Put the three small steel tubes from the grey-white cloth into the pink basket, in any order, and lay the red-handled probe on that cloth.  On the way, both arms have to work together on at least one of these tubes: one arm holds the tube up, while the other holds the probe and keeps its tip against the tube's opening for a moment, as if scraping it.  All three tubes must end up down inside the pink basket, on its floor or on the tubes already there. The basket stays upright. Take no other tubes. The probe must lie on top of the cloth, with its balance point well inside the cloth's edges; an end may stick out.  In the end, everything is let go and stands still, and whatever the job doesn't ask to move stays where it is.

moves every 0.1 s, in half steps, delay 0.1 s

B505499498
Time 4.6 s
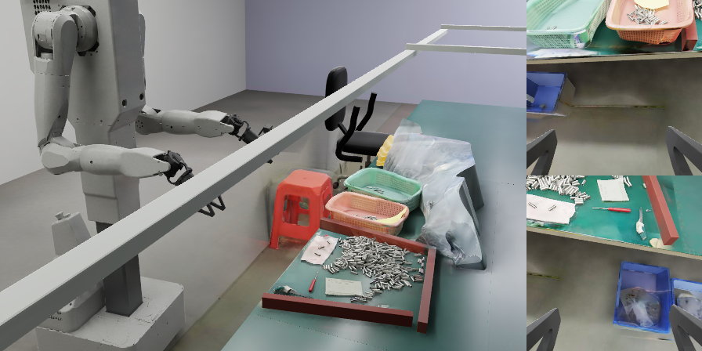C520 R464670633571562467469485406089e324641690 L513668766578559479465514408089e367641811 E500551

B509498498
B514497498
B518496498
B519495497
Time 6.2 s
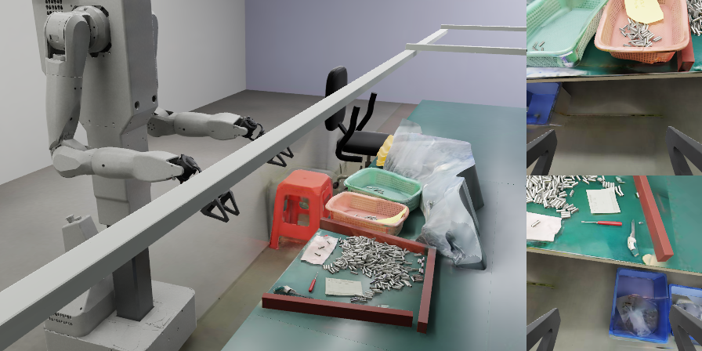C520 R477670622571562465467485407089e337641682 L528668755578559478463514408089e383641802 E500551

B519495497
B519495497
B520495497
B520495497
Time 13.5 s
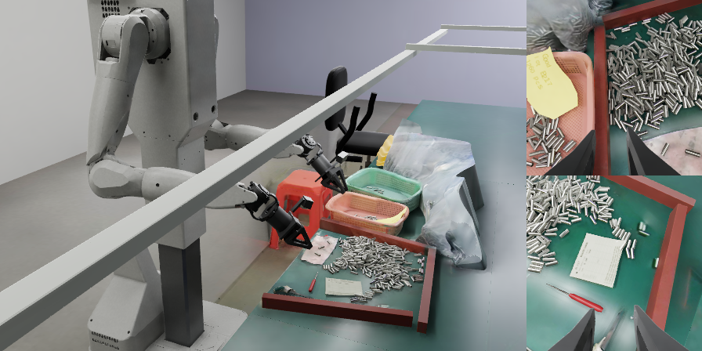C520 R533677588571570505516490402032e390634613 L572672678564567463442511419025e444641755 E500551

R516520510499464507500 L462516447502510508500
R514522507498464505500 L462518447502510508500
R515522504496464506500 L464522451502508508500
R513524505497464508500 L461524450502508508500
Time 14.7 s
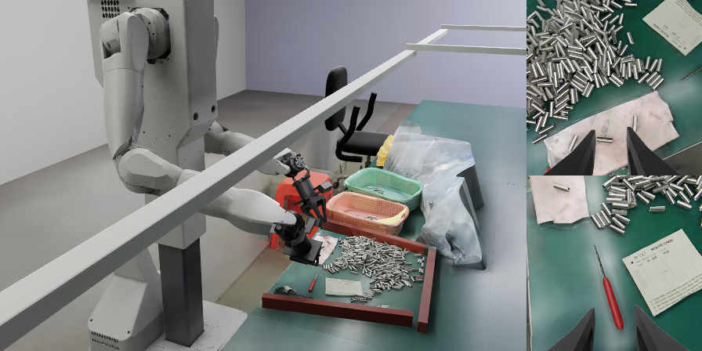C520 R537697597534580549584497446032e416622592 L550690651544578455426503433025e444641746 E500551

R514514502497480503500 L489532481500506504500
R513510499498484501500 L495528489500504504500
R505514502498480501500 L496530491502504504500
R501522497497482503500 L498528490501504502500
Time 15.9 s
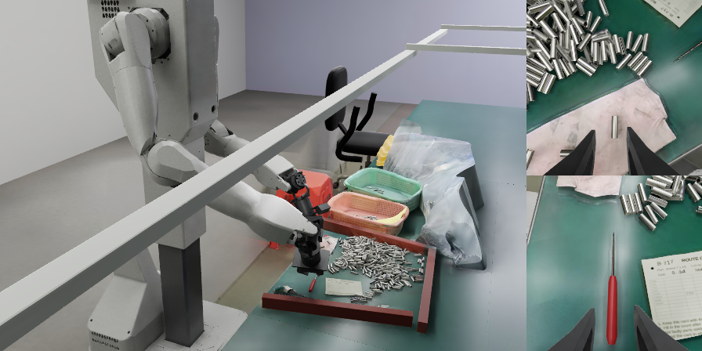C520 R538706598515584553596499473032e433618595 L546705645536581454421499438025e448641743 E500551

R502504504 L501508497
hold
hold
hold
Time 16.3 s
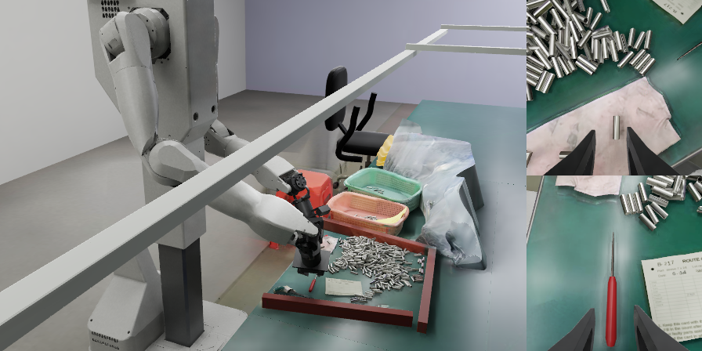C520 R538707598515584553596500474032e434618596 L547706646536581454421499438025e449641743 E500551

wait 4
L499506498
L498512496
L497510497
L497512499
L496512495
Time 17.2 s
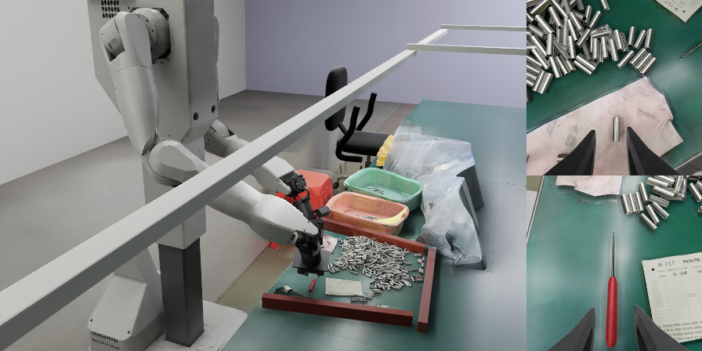C520 R538707598515584553597500474032e434618596 L547708645536581453421499438025e449641743 E500551

L496514495
L497514497
L498514496
L501514497
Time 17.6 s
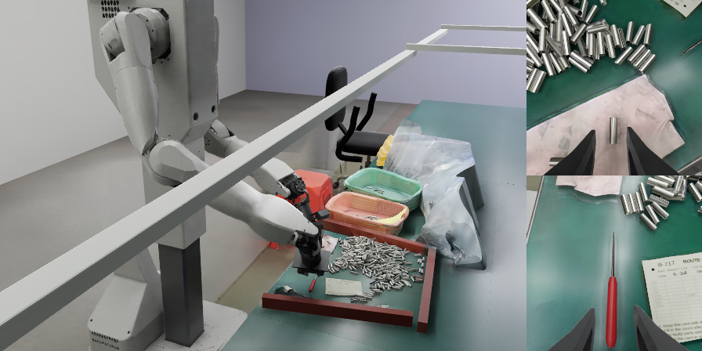C520 R538707598515584553597500474032e434618596 L546710645536581453421499439025e449641742 E500551

L499514498
L499514498
L499510498
L499508498
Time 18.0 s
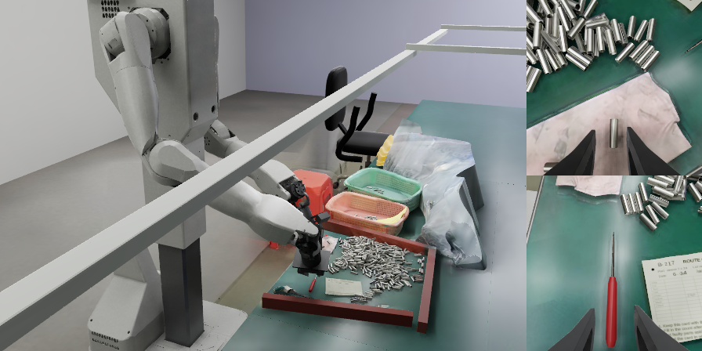C520 R538707598515584553597500474032e434618596 L546713645536581453421499439026e450641742 E500551

L501506497e509500505
L499506498e510500507
L499506498
L504510509
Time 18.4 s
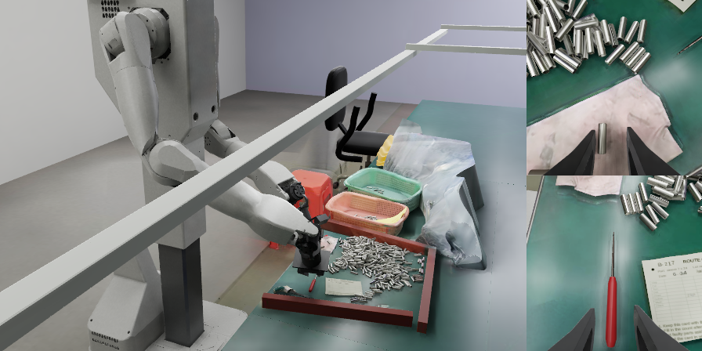C520 R538707598515584553597500474032e434618596 L545714643535581452421498439026e450641741 E500551

L504510509
L505508506
L505510506
L503512507
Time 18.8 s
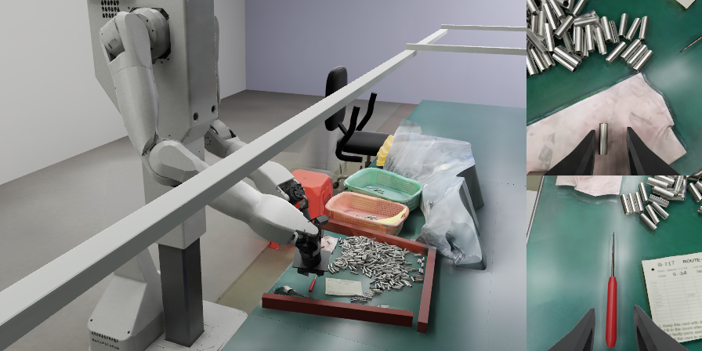C520 R538707598515584553597500474032e434618596 L545714643535581452421499439026e451641741 E500551

L500500500500500500500
L500500500
hold
hold
L502502504500500500475
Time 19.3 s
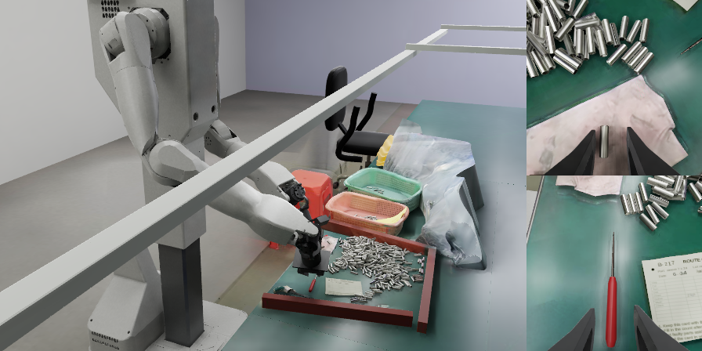C520 R538707598515584553597500474032e434618596 L546715643535580452421499439026e451641741 E500551

L502500504500500500475
L498500501500500500489
L499500503500500500495
L500494500500500500495
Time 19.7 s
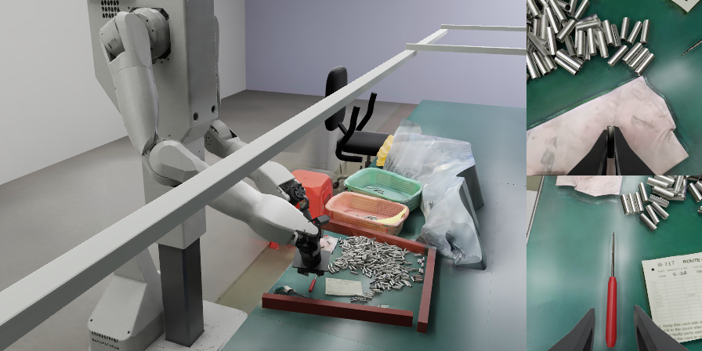C520 R538707598515584553597500474032e434618596 L546714643536580452421499439006e451641741 E500551

L501490502500500500495
L501492502
L500498504
L498502505
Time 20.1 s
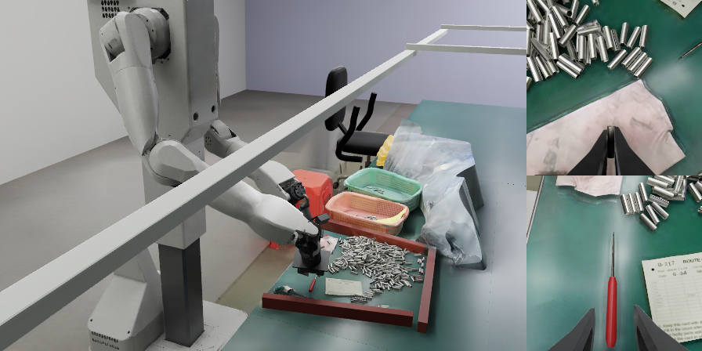C520 R538707598515584553597500474032e434618596 L546713642536580452421499439006e451641741 E500551

L498502505
hold
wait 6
R499512503 L502488499
R499524507500502500500 L503476501
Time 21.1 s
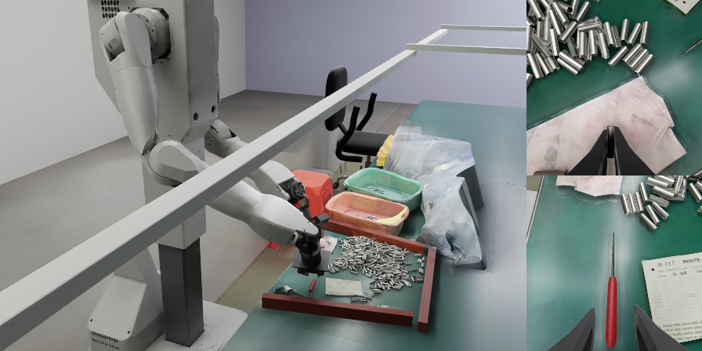C520 R538707598515584553597500474032e434618596 L546713643535580452421499439006e451641742 E500551

R500536509 L514456516503498501495
R499542512501504502500 L525444530505496502495
R500532509 L524454528
R503518505 L529464535503496503495
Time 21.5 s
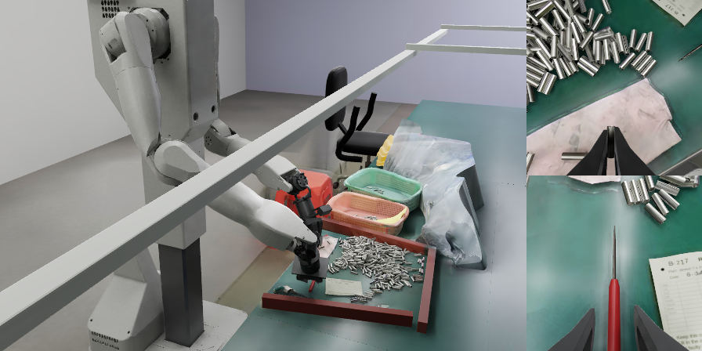C520 R537714599515584552596500472032e437619599 L549704647535582454422499438006e451641745 E500551

R504510500 L531466543504496505495
R505508496 L539462550506494504495
R501506497 L535470539504496500495
R500504500500500500469 L535474537504496500495
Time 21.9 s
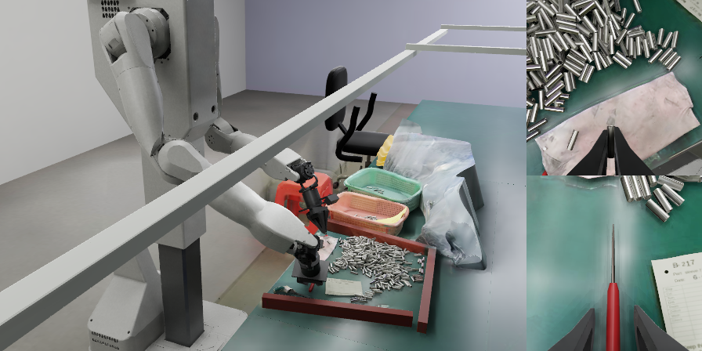C520 R538716600515584553596500472032e439618601 L554699656534585459424499435006e454641749 E500551

R500502500500500500469 L535476541504496505495
R502502499499502498483 L541474551504496505495
R504500498499504498491e510484508 L538476544505496502495e594458593
R505498497497504499491e498494501 L541474545507496501495e624452619
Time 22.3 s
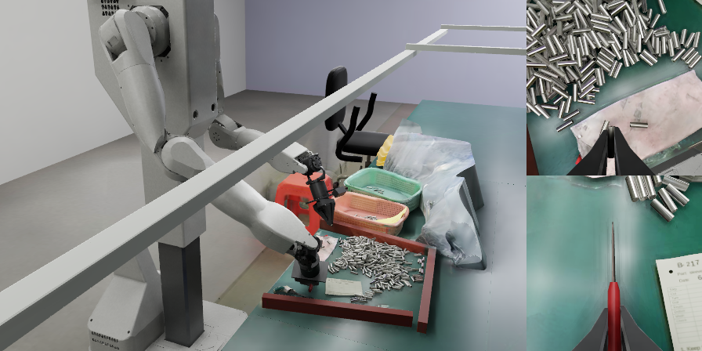C520 R538716600515583553596500472010e441617602 L560695663533586461426498433006e459638753 E500551

R499500498500500500491 L543480559508498503495e638446632
L562480586511494504495e636438627
L565480587511492504495e614442604
R498494501 L572480594512492503495e603442593
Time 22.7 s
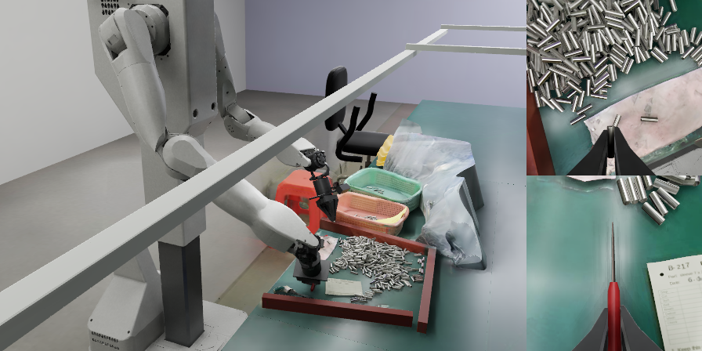C520 R539716600516583553596499472010e442616603 L563693668530588463426496432006e474632767 E500551

R499486503 L575480595512492501495e592442579
R499482498 L573482590510492502495e576446564
R497490499 L555486562506496499495
R494480501510504498492 L549494552506496499495
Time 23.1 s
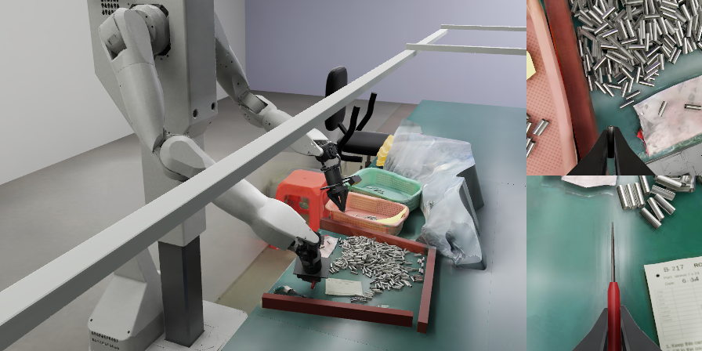C520 R539714600516584552596499472010e440616601 L574690683528591469430498429006e488623780 E500551

R492466506518506496492 L542500547505496502495
R488460503519506493492 L540504552505496506495e544464528
R488476499512504497492 L534502546506496504495e545462530
R484480503512504497492 L553496557506494499495
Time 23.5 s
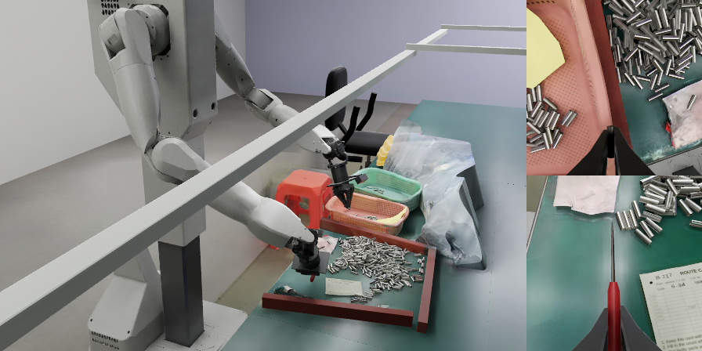C520 R539707601521577560595499469010e435617599 L579692691524593473431497428006e494618785 E500551

R483472510517506494492 L559500556504494498495
R478468519519506493492 L551512558505494502495
R479482512512502497492 L535512543505496502495e537466514
R477490508510502498492 L531522538505496502495e540466510
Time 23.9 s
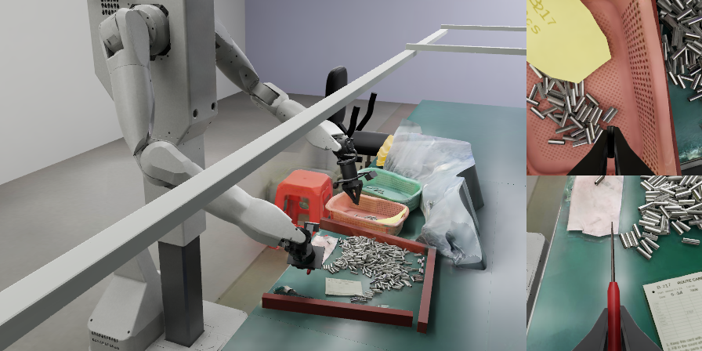C520 R536701603526569567594499466010e428619597 L588693702525594477434499425006e500613788 E500551

R482488508512504497492 L539522541503496503495
R485484509511504495492 L553516544504494500495
R484494508507502497492 L536514530
R487498506 L517522514503498501495e523486494
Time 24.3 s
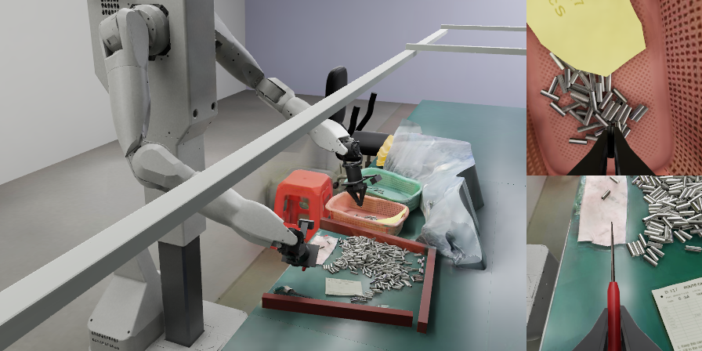C520 R533698605529564571593499463010e423620596 L594698710522595480436499423006e506608788 E500551

R493498503 L508528507e521486493
R497494503504500498492 L511520504
R498494501 L522506505501498497495
R496498502 L513508500
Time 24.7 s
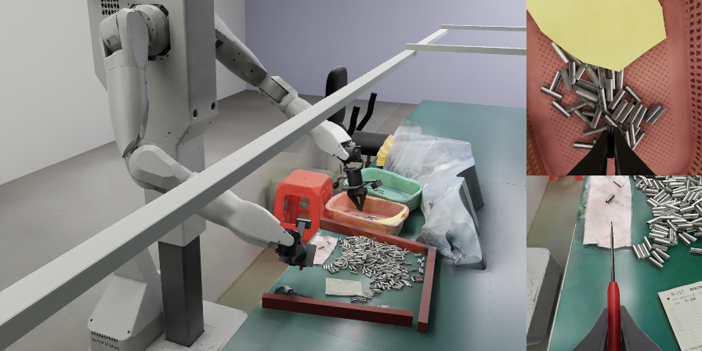C520 R532698605529562572593499463010e421620596 L595704713521596482437499423006e509606787 E500551

R496498502502502499492 L506510495
L500514491e517488494
L500516491e519486493
L509506496
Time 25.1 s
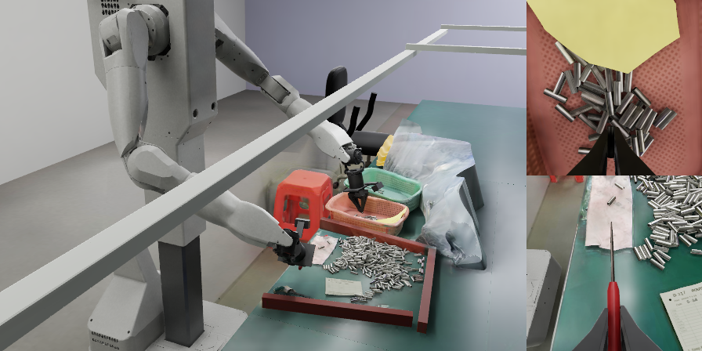C520 R531698606530562573593500463010e420621596 L595707713520596482436499423006e510606786 E500551

L520496500
L513496499
L505498497
hold
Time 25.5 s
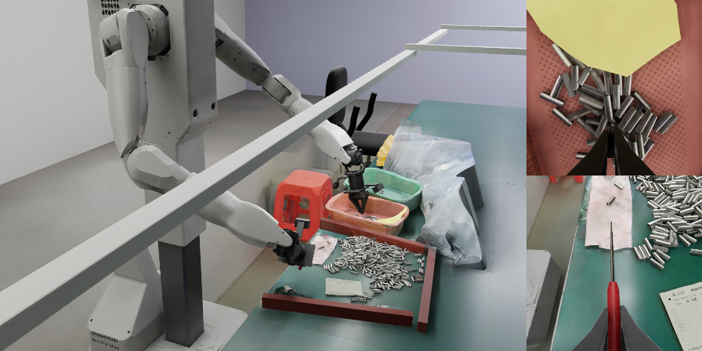C520 R531698606530562573593500462010e420621596 L596707713520596482437499423006e511605785 E500551

hold
L501498497500498500520
L502496499500498500520
L499486498500500500516
L497476497
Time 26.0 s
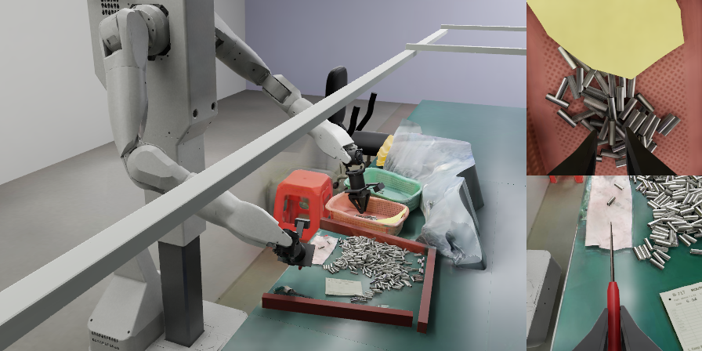C520 R531698606530562573593500462010e420621596 L597707713521596482437500422024e512604786 E500551

L488450484497508497500e512468536
L484428479495514494500e515456551
L480430472494516492500
L478444462494514492500
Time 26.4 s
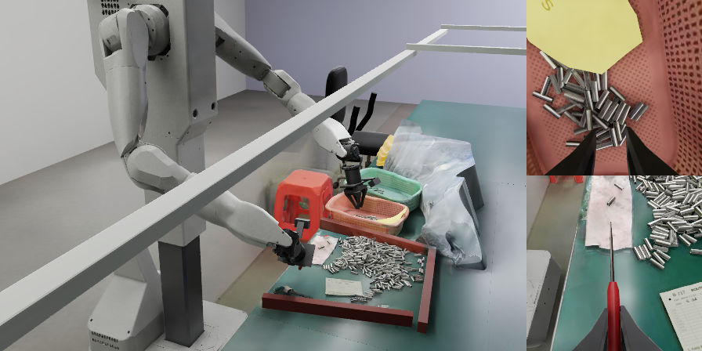C520 R531698606530562573593500462010e420621596 L592698708521595478432499427025e513600791 E500551

L465460452495516494500
L470478463497512497500
L465492463497510497500e511486504
L461496454496512495500e511488499
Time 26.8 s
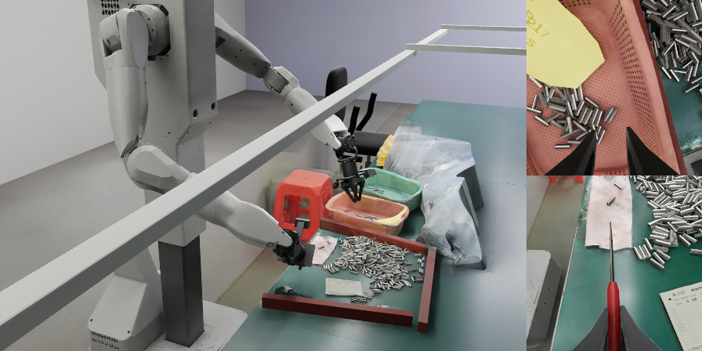C520 R531698606530562573593500462010e420621596 L587690700523593473425499434025e513598794 E500551

L458490447494514496500
L479480455494510496500
L473496457496510495500
L459506446494514496500
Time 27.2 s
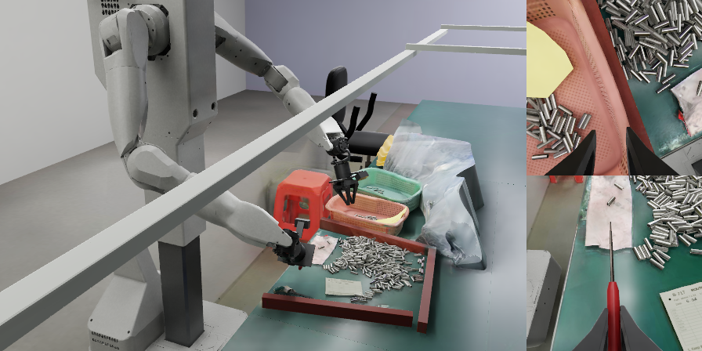C520 R531698606530562573593500462010e420621596 L581689692524592468420500440025e514597794 E500551

L449512438494516496500e506506480
L455510450496512500500e508502483
L466510452495510498500
L475508446491512495500
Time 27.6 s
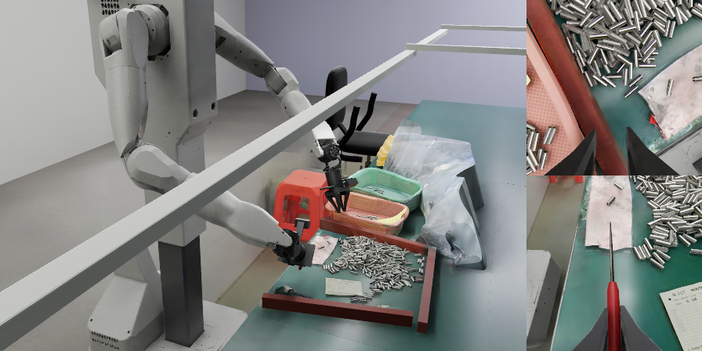C520 R531698606530562573593500462010e420621596 L571693683522591464415500448025e515598791 E500551

L461518441492516497500
L463520458496510500500
L464528460496510500500
L468534460495512498500
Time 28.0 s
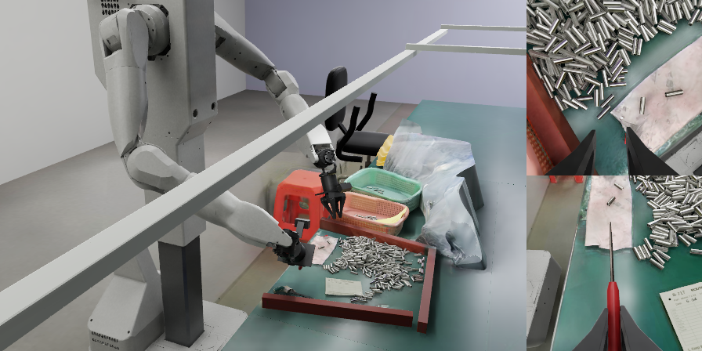C520 R531698606530562573593500462010e420621596 L566695673521588457410499455025e515601786 E500551

L472536464495512498500
L473526466496508500500
L482522475497506499500
L486524484497504499500
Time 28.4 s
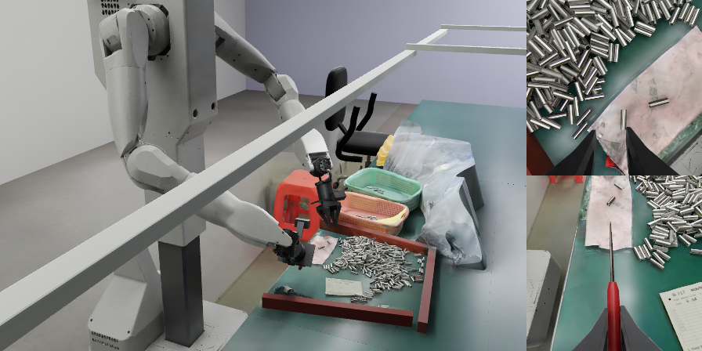C520 R531698606530562573593500462010e420621596 L561701667519586453408500462025e514603782 E500551

L491524491497504499500
L490520492
L490516492500502500500
L490514489498502501500
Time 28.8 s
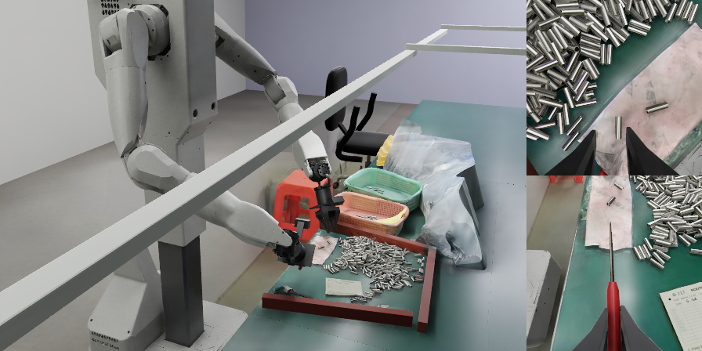C520 R531698606530562573593500462010e420621596 L560705666519585452407500464025e513605780 E500551

L492514493
L494516496
L493516499
L493512499
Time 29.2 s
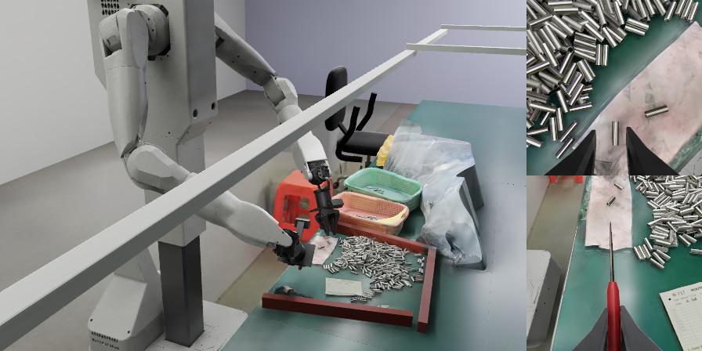C520 R531698606530562573593500462010e420621596 L560707665519585451407500464025e513606778 E500551

L494506496
L496502495
L497500497
L497500497
L497500497
hold
L496506502
L496510506
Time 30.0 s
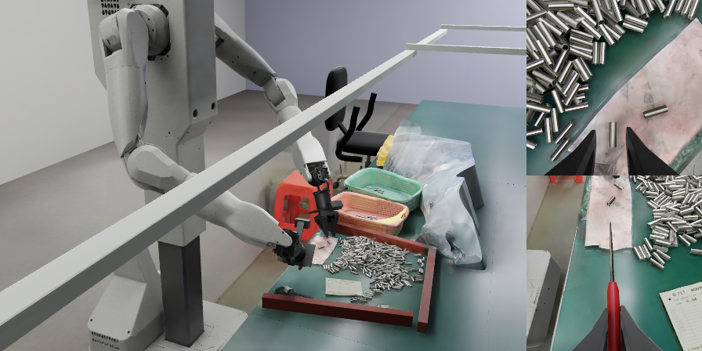C520 R531698606530562573593500462010e420621596 L559709664518585451406500465025e513607777 E500551

L496508506
L496512506
L498514505
L498512505
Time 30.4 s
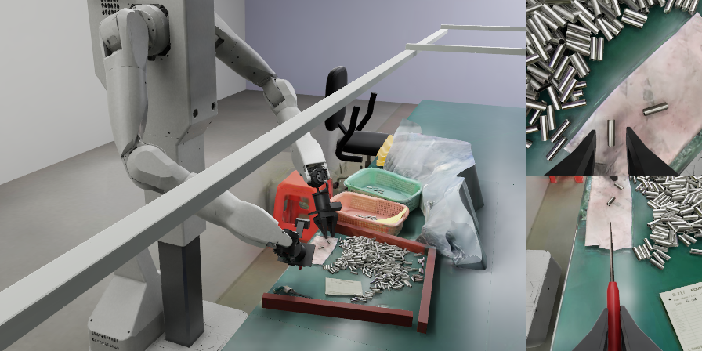C520 R531698606530562573593500462010e420621596 L559710665518585451406499465025e512607777 E500551

L497512503
L496514502
L498510501
L498508501
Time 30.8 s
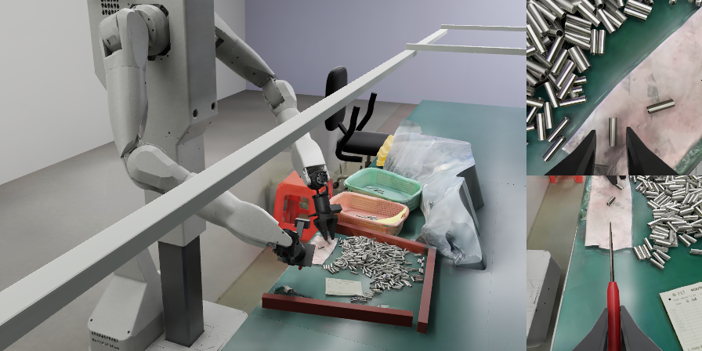C520 R531698606530562573593500462010e420621596 L559713666518585451407500464025e512608777 E500551

L498508501
L500508500
L497508499
L497508499
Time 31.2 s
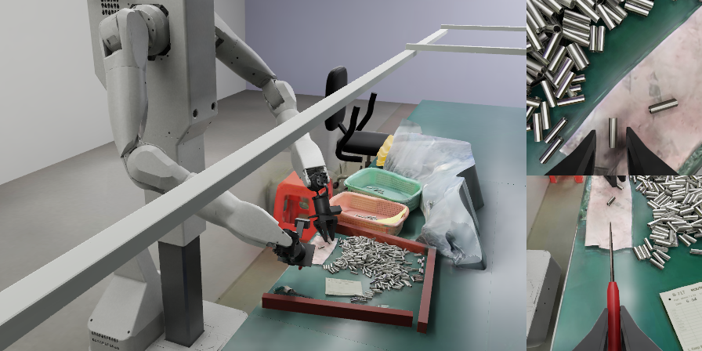C520 R531698606530562573593500462010e420621596 L559714666518585451407500464025e512608776 E500551

L497508499
L498508501
L499508503
L498508501
